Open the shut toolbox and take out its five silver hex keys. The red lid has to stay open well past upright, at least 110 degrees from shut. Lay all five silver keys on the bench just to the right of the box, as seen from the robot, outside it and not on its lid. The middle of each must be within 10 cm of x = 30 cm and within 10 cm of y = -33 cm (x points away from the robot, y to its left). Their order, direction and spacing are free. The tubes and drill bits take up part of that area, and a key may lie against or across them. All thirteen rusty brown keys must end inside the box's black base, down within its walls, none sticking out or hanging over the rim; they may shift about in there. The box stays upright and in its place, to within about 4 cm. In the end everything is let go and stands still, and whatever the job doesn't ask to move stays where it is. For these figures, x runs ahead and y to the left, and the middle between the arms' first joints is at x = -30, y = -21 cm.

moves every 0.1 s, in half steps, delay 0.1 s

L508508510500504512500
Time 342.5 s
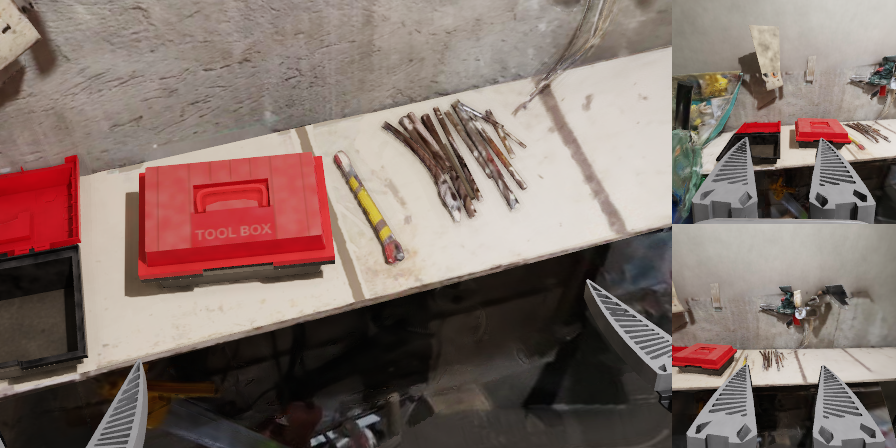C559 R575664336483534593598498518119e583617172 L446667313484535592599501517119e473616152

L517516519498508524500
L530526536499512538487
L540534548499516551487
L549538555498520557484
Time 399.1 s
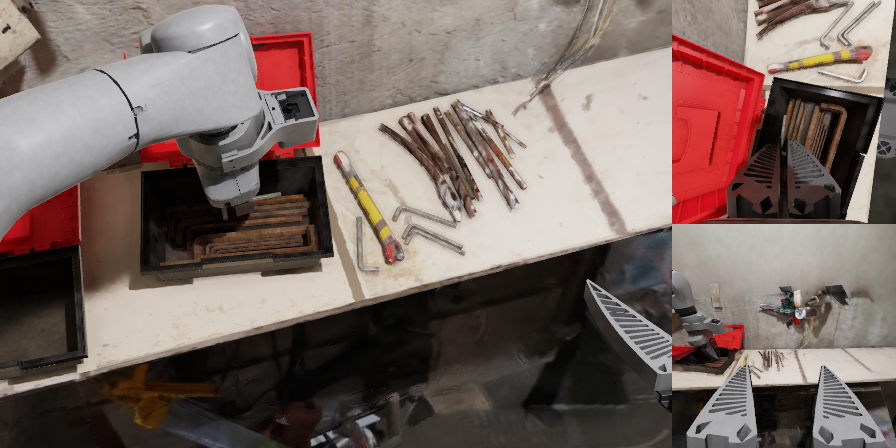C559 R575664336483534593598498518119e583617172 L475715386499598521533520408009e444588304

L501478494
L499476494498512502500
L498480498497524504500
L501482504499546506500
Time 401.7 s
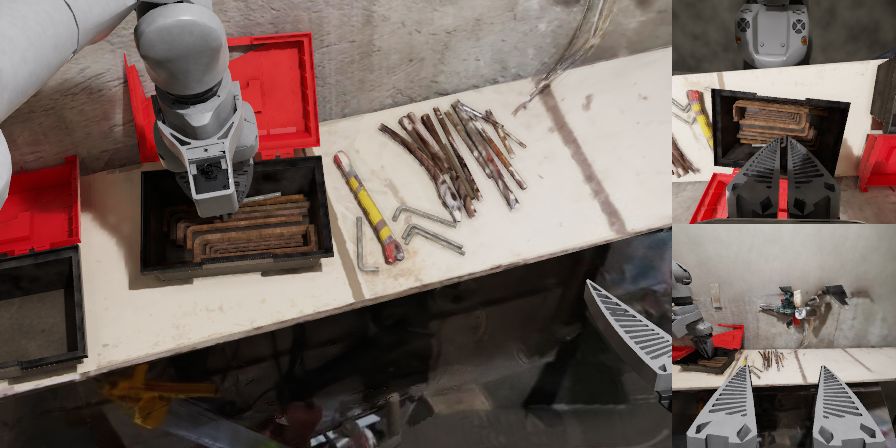C559 R575664336483534593598498518119e583617172 L472708381499600509402501480009e455579307

hold
L500504502
L497512504502500500500
L497516504
L497518504502502502500
L495520503
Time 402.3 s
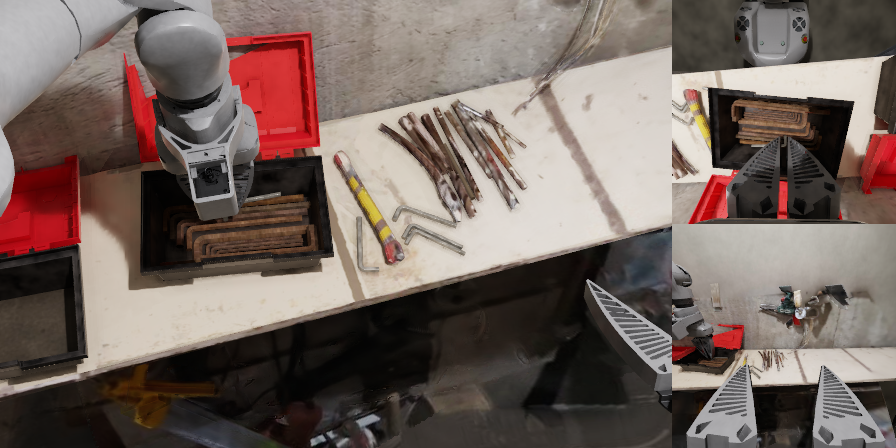C559 R575664336483534593598498518119e583617172 L471710382499600510402501481009e455580308

L500520502
L498520500
L498518498
L498514500
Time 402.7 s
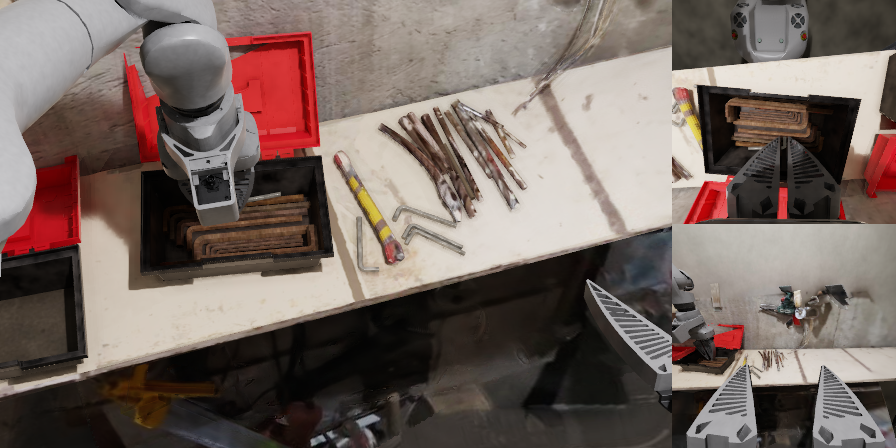C559 R575664336483534593598498518119e583617172 L471713382498599510402500481009e457583308

L500512500
L500508498
L498504498
hold
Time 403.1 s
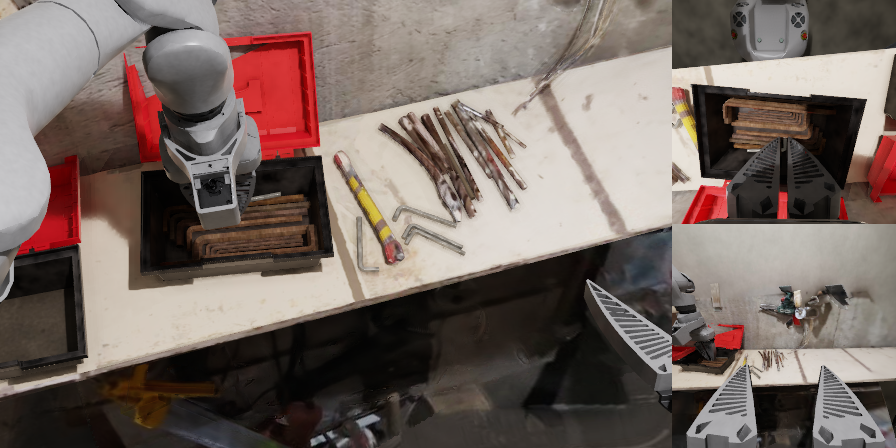C559 R575664336483534593598498518119e583617172 L471715382498599510402500481009e458584308

hold
L498502500500500500490
L498502500500500500490
hold
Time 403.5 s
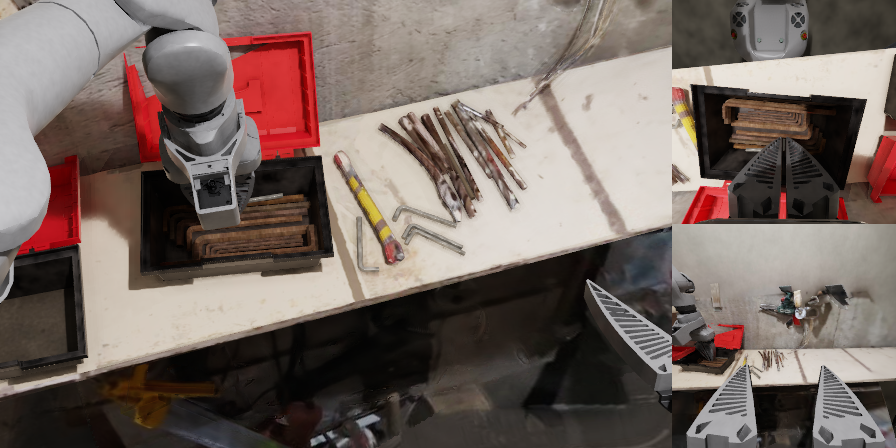C559 R575664336483534593598498518119e583617172 L471715382498599510402500481004e458584308

hold
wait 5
L500486498
L501472496
L508452499502496498497
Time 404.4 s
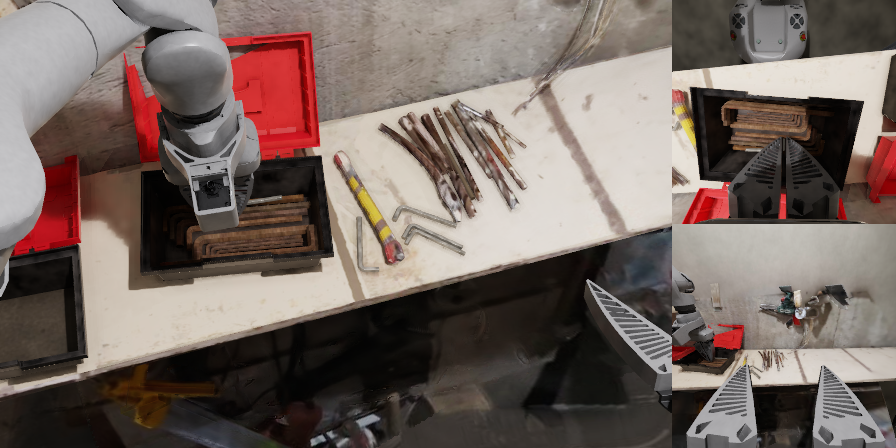C559 R575664336483534593598498518119e583617172 L471714381498600509402500482004e456581307

L516440501507494497497
L532426503511492494497
L542416503514488492497
L560436515510468490497
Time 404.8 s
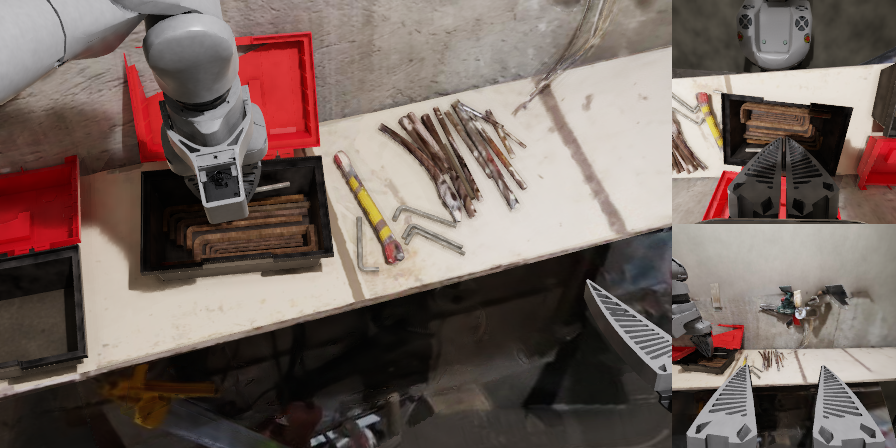C559 R575664336483534593598498518119e583617172 L475704379500599513402502478004e449574305

L575462523507450485497
L584484529505444485497
L593496526503442482497
L597502525503442482497
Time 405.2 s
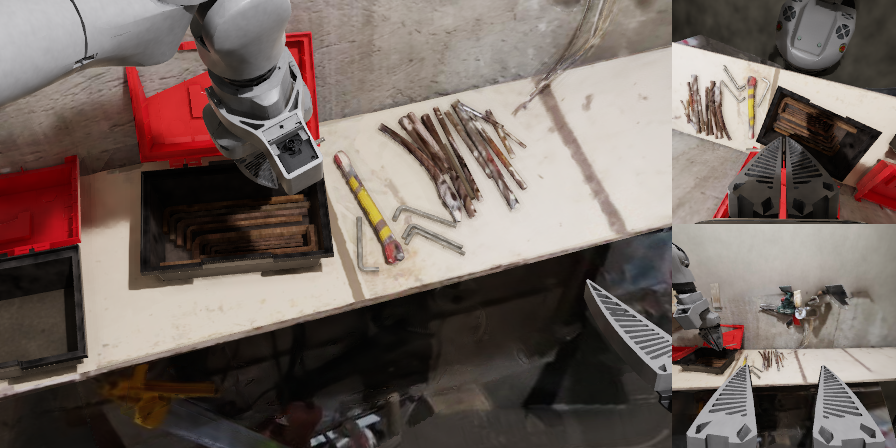C559 R575664336483534593598498518119e583617172 L492697385505598519420515442004e449571305

L596504523503440484497
L596504523501440484497
L596504521501442482497
L578520518501448484497
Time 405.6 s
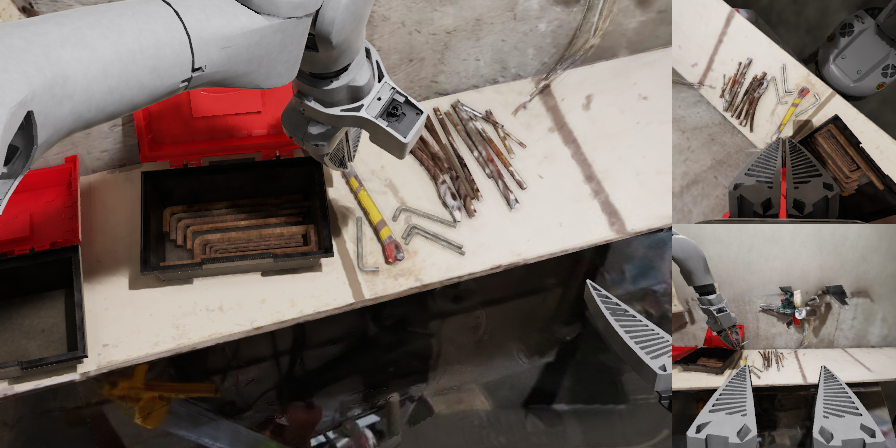C559 R575664336483534593598498518119e583617172 L508697390507597523449524417004e457576307

L565534513500454488497
L542558503499466492497
L527574497497476491497
L513570494497484493497
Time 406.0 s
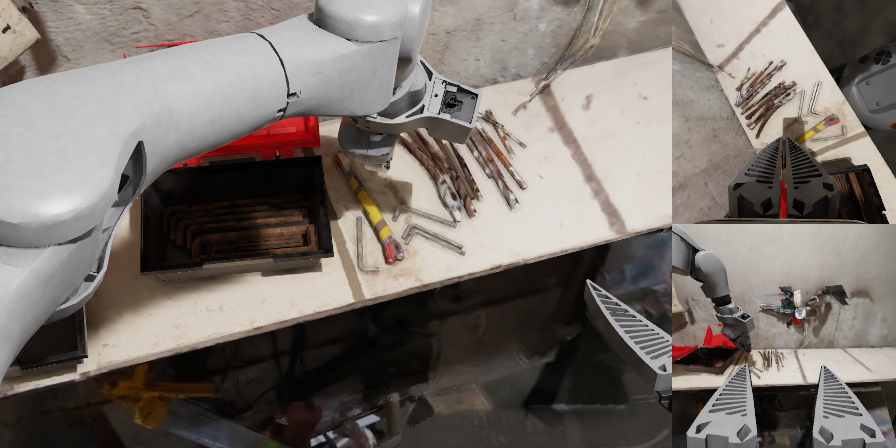C559 R575664336483534593598498518119e583617172 L518706393508596527476528407004e467584309

L509560493497486495497
L509540493499492496497
L509526495
L507510497
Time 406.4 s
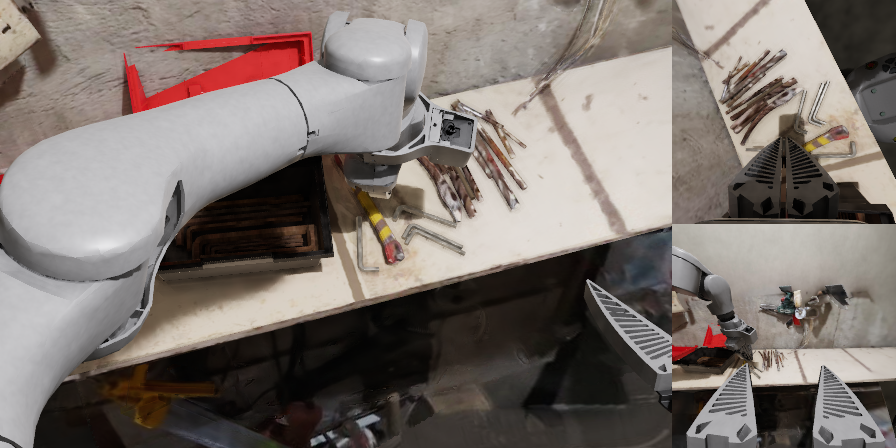C559 R575664336483534593598498518119e583617172 L518717393508596526484527405004e471592308

L508502499
L508498499e510496500
L508498499
L506496499
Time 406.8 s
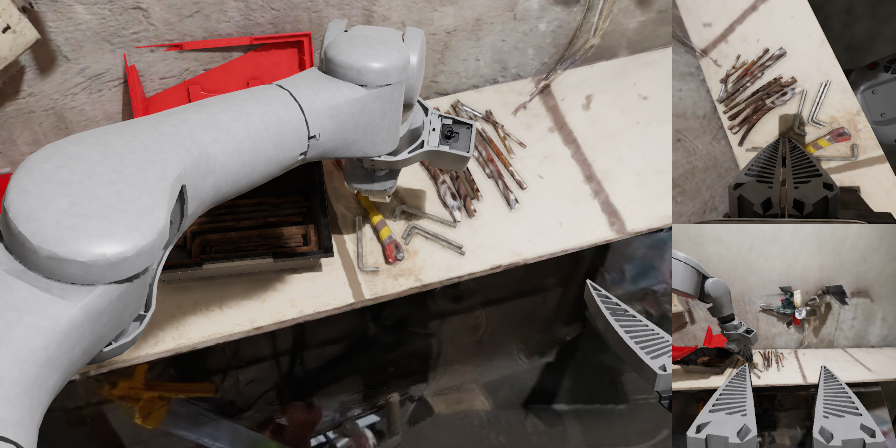C559 R575664336483534593598498518119e583617172 L519718393508596526484527405004e471593308

L506496499
L506496499
L504498499
hold
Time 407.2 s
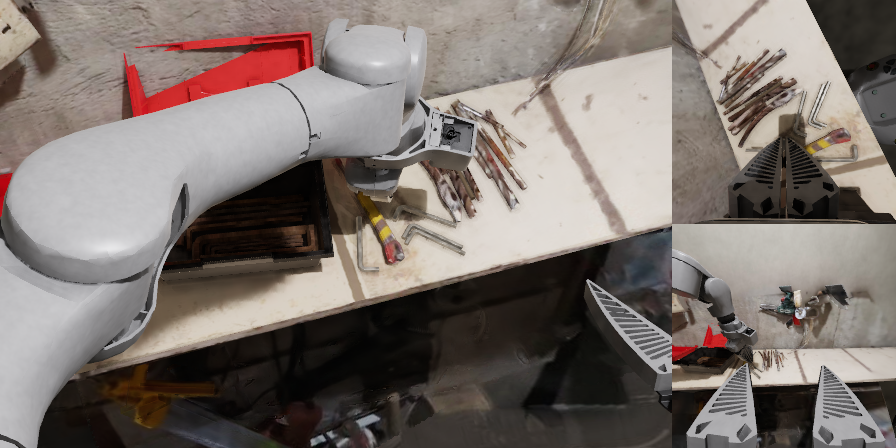C559 R575664336483534593598498518119e583617172 L519718392508596526484527405004e472592308

hold
hold
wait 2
L498500500500500502514
L498500500500500502510
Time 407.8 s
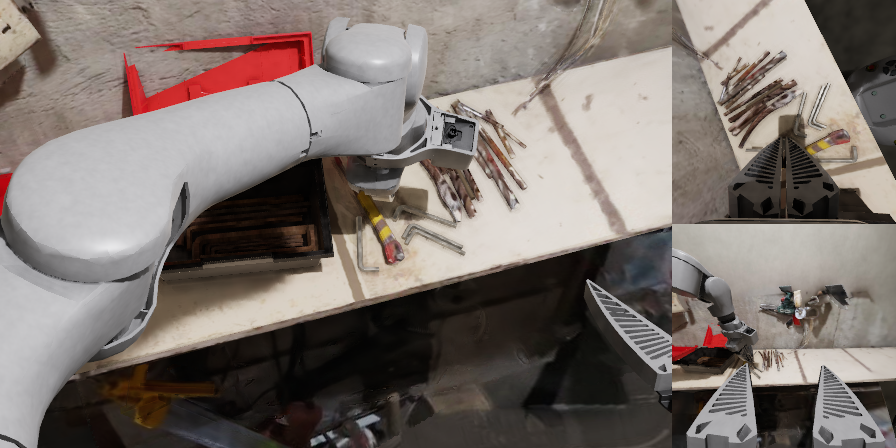C559 R575664336483534593598498518119e583617172 L520717392509596526484527405004e472592308

L500500500500500500508
hold
hold
hold
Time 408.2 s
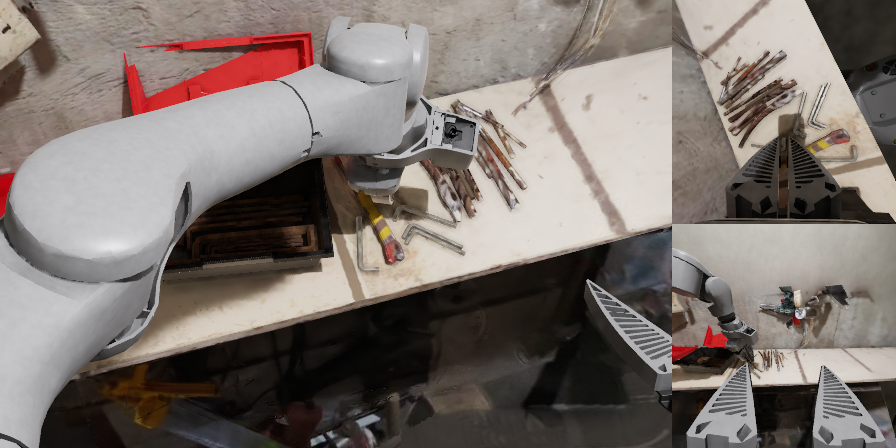C559 R575664336483534593598498518119e583617172 L519717392508596526484527405012e472591308

L500480498
L501458496
L492424488500498500515
L485400481500498500515
L475390479502498500530
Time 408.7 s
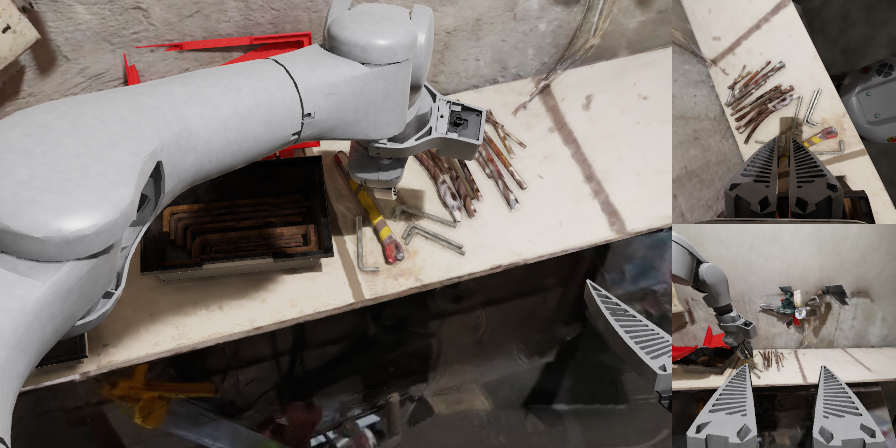C559 R575664336483534593598498518119e583617172 L520708389509596525484526405022e467585309

L472390477502500500524
L475412481502500500524
L482432489502498500514
L489464494500498500507
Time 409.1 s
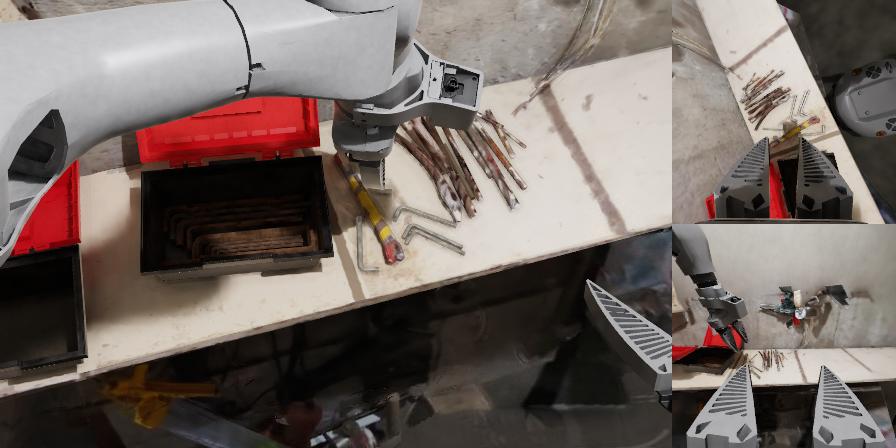C559 R575664336483534593598498518119e583617172 L516689385508596526484527405055e457573307

L496484499
L500496500
hold
hold
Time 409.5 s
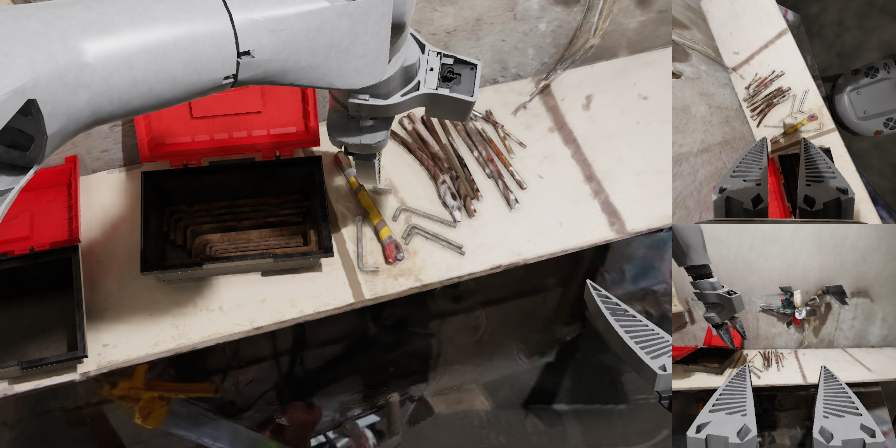C559 R575664336483534593598498518119e583617172 L515687384508596526484527405058e455570306

hold
hold
hold
hold
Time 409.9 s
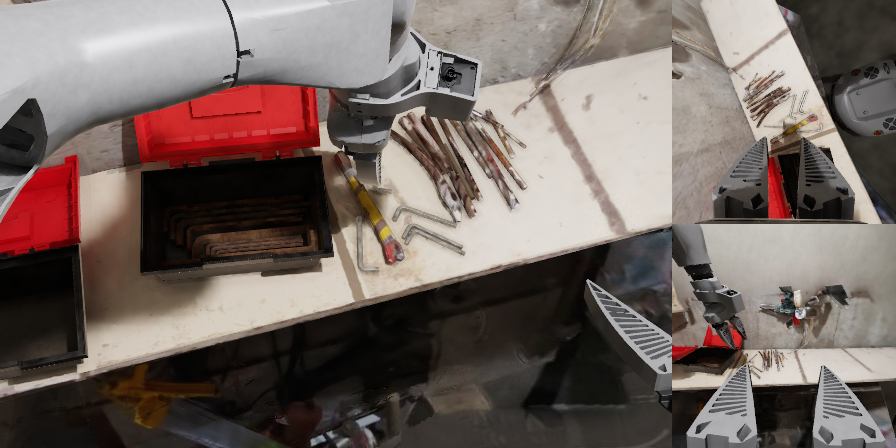C559 R575664336483534593598498518119e583617172 L515686384508596526484527405058e455570306

hold
hold
hold
hold
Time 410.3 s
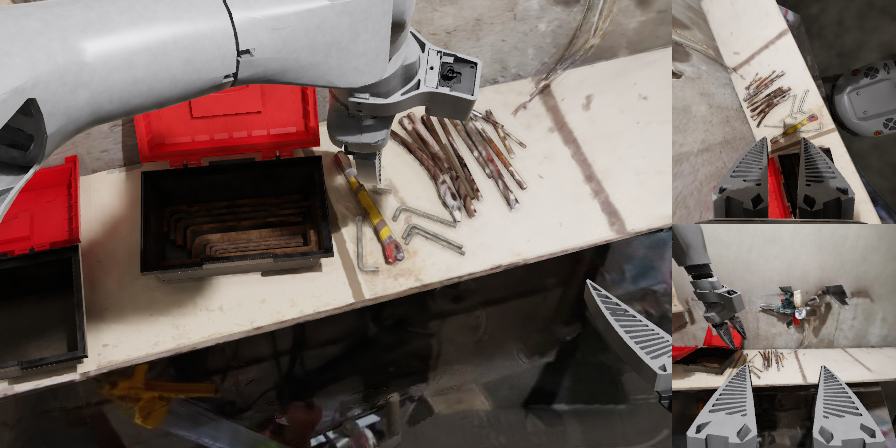C559 R575664336483534593598498518119e583617172 L515686384508596526484527405058e455570306

hold
hold
hold
hold
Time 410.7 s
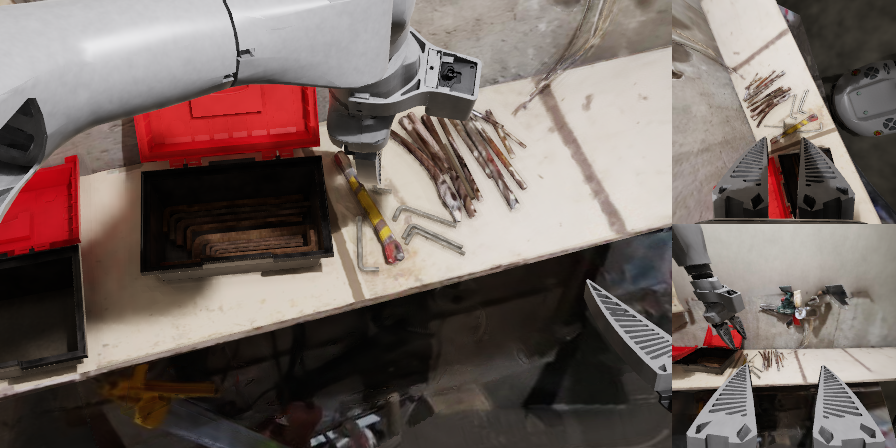C559 R575664336483534593598498518119e583617172 L515686384508596526484527405058e455570306

done
